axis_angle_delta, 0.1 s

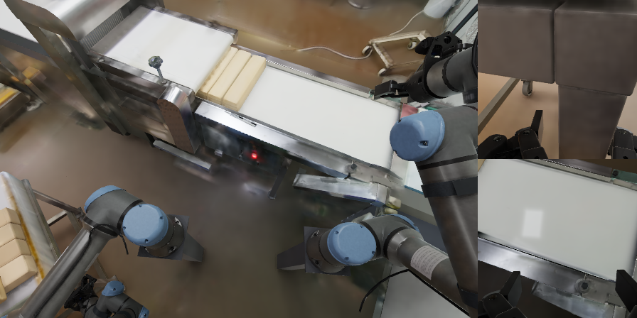R 368 -371 427, 49 0 -87, -1 -100 -1, 88. L -198 792 -364, 47 80 -38, 86 -51 0, 53. Camera -119 29 920, 46 2 -89, 9 -100 2

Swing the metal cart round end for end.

left position: 0.9 0.1 -0.1; rotation: 0.00 -0.07 1.00 0.3; gripper: 5.3
